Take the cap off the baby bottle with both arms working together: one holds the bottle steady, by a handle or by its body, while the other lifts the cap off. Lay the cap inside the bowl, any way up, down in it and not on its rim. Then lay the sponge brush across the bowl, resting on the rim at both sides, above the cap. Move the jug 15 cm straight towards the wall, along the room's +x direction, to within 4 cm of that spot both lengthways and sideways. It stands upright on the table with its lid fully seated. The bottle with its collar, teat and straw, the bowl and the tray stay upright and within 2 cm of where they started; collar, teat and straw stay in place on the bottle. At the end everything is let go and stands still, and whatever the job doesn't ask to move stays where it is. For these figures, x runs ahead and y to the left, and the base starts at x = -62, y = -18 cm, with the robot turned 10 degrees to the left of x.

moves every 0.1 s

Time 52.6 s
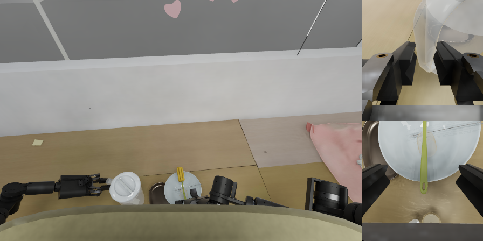C548 R507722316479592534597515520076e593630271 L413711333574561529537499407022e370633246 E500548

L501500515
L500501514500499500490
L500500514
L501500514500499500490
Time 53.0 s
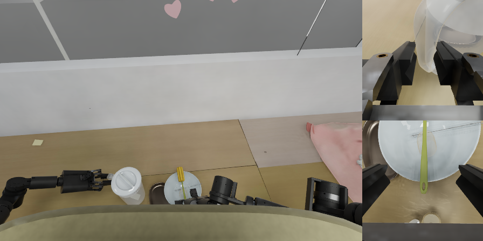C548 R507722316479592534597515520076e593630271 L413711339573561530539499408022e370633251 E500548

L500500510
L500501510
L500502513500499500490
L500501514
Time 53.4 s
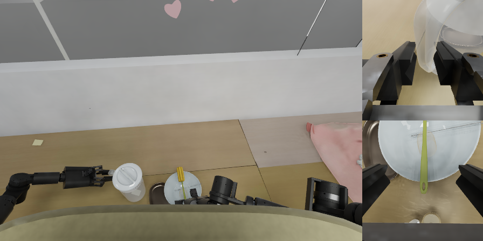C548 R507722316479592534597515520076e593630271 L413711344573561531540499408022e370632255 E500548

L501501512
L501501512501499500490
L500502511
L501502509
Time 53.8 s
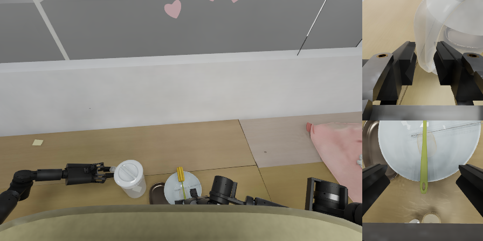C548 R507722316479592534597515520076e593630271 L413712349573561532541500409022e371631260 E500548

L500501509
L500500507
L500502506500499500490
L500503506
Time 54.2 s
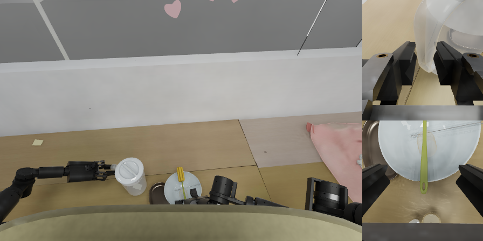C548 R507722316479592534597515520076e593630271 L413713351572561533541500409022e371629263 E500548

L500503505
L500503505
L501502504
L501502504
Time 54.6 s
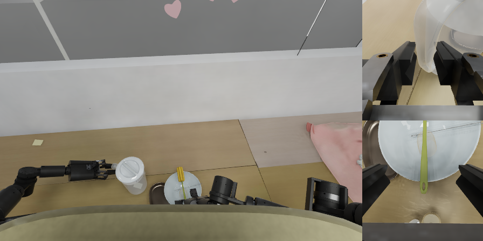C548 R507722316479592534597515520076e593630271 L414714353572561533541500409022e371629266 E500548

L500502504
L500502503
L500502503
L500503502
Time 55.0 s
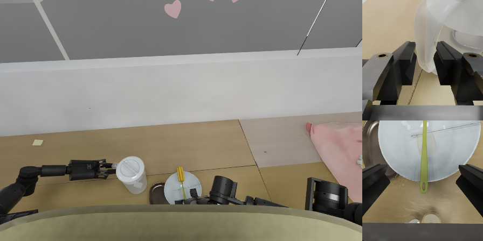C548 R507722316479592534597515520076e593630271 L414714354572561533541500409022e371628268 E500548

L500503502500499500490
L501503502
L501503501
L500503501
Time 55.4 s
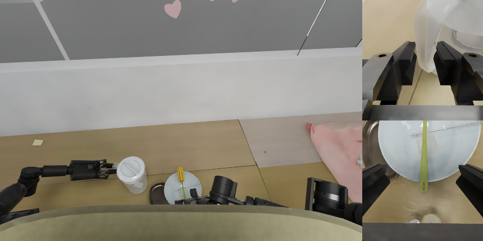C548 R507722316479592534597515520076e593630271 L414716355572561533542500409022e372627269 E500548

L499503501
L500503501
L500503501
L500502500
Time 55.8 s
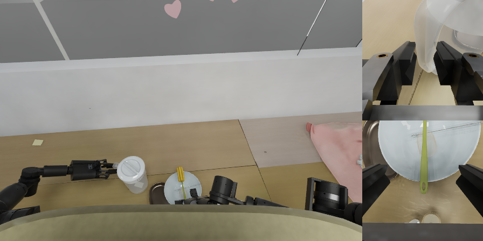C548 R507722316479592534597515520076e593630271 L414716355572560533542499409022e372627270 E500548

hold
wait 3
L500501500500500500524
L500501500500500500524
L500501501500500500522
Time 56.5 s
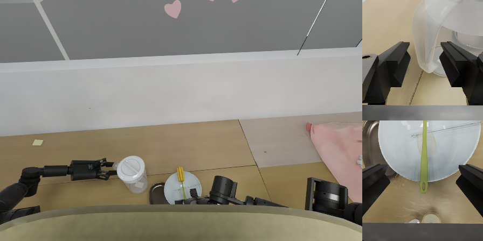C548 R507722316479592534597515520076e593630271 L414716355572561533542500409040e372627270 E500548

L500501500500500500507
hold
hold
hold
L495497498
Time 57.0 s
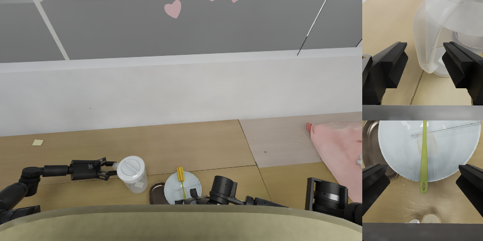C548 R507722316479592534597515520076e593630271 L414716356572560533542500409043e372627270 E500548

L491494496
L490493495
L489494495
L489494495
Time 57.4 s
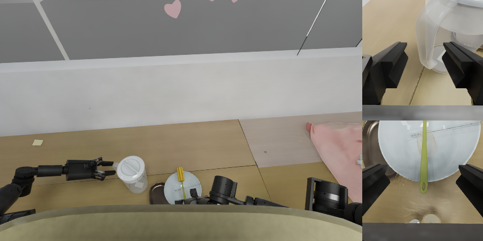C548 R507722316479592534597515520076e593630271 L410713354573560533542500409043e370627267 E500548

L489493495
L491495496
L492495496500500500535
L491493495500500500535
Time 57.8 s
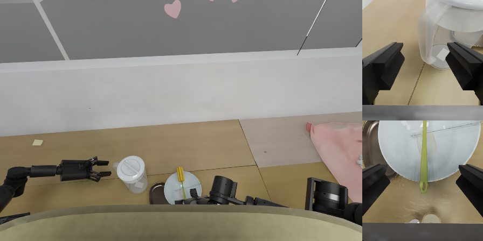C548 R507722316479592534597515520076e593630271 L406710352573560533542500409061e367627265 E500548

L490493495500500500526
L490493495500500500509
L490492495
L494496497
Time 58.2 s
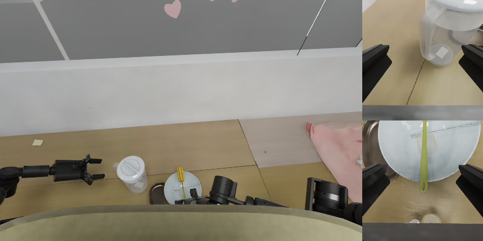C548 R507722316479592534597515520076e593630271 L402706350572560534542500409077e365627262 E500548

L498500499
hold
hold
hold
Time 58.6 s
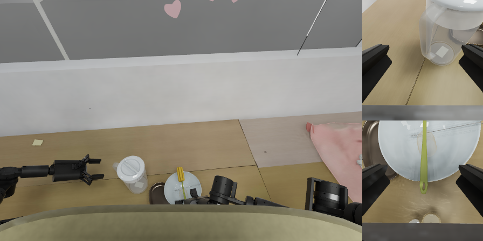C548 R507722316479592534597515520076e593630271 L402706350572560534542500409077e365627262 E500548

hold
hold
hold
hold
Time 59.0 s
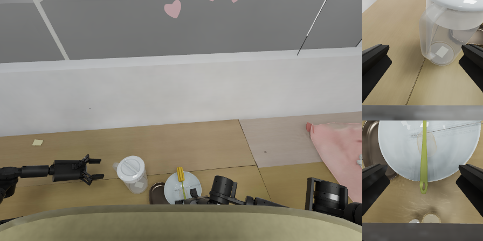C548 R507722316479592534597515520076e593630271 L402706350572560534542500409077e365627262 E500548

hold
hold
hold
hold
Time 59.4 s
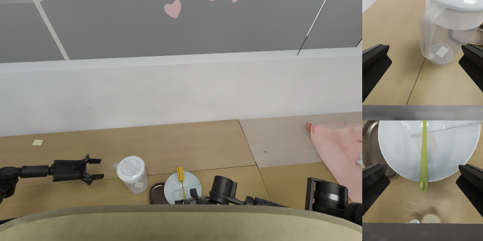C548 R507722316479592534597515520076e593630271 L402706350572560534542500409077e365627262 E500548

done
